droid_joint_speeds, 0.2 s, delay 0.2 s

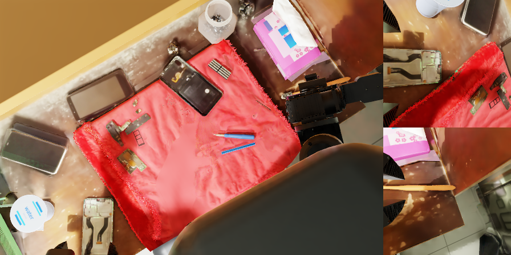R joints 35 -2 7 -123 -65 -28 -77, 195 -345 70, 13 -46 -88, -93 25 -27, 29. L joints 61 34 11 -133 9 31 -17, 179 275 58, 47 -30 -83, -54 -84 0, 94. Camera 157 24 919, 14 -9 -99, -53 -85 0

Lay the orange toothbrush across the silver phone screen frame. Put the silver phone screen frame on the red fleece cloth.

[-0.16, -0.24, 0.08, 0.35, -0.29, -0.21, 0.19, 0.70, -0.34, -0.03, -0.27, 0.31, -0.07, -0.03, 0.05, 0.08]
